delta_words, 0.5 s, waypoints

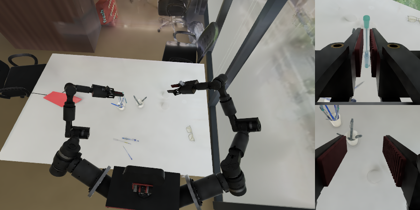R 119 1005 692, -64 67 38, 52 1 86, 47. L -257 1090 692, 83 52 19, 32 -17 -93, 8. Camera 1367, 2 88 48, 100 -2 0

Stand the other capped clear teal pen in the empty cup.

R right 1 up 2 away 2 tipaway 0 open 2 L left 82 down 5 away 35 tipaway 4 ccw 10 close 6
